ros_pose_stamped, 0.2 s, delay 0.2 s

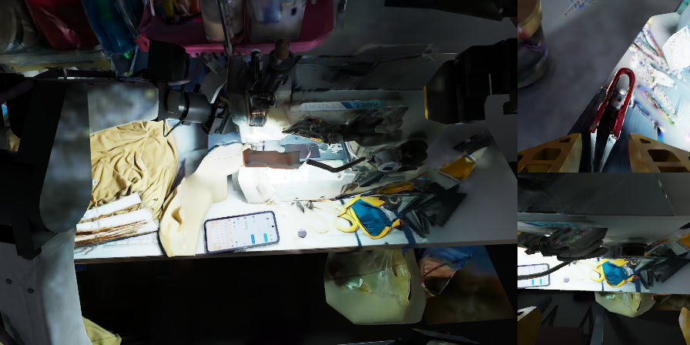R 272 -269 400, 48 1 -88, 3 -100 0, 94. L 494 12 136, 30 -76 -58, -84 -50 20, 30. Camera 57 2 639, 49 -6 -87, -7 -100 3
right_pose: {position: {x: 0.2723, y: -0.2693, z: 0.3998}, orientation: {x: -0.968, y: -0.014, z: -0.249, w: 0.002}}
right_gripper: {position: 0.0940}
left_pose: {position: {x: 0.4937, y: 0.0116, z: 0.1361}, orientation: {x: 0.794, y: -0.401, z: 0.344, w: 0.302}}
left_gripper: {position: 0.0299}

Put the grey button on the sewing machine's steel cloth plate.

right_pose: {position: {x: 0.2723, y: -0.2693, z: 0.3999}, orientation: {x: -0.968, y: -0.014, z: -0.249, w: 0.002}}
left_pose: {position: {x: 0.4959, y: 0.0359, z: 0.1566}, orientation: {x: 0.792, y: -0.391, z: 0.358, w: 0.303}}
